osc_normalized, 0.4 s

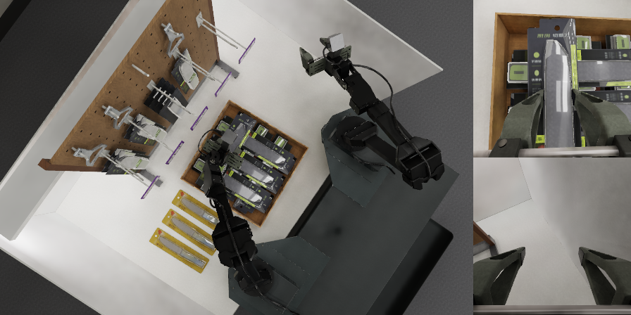R 288 -433 272, 75 -35 -56, -48 -87 -9, 69. L 329 -30 85, -4 -53 -85, -99 -7 9, 38. Camera 251 54 1436, 3 -4 -100, -82 -57 0

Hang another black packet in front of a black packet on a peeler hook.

[0.000, 0.000, 0.000, 0.000, 0.000, 0.000, -1.00, 0.006, 0.001, 0.001, 0.001, -0.005, 0.000, 1.00]
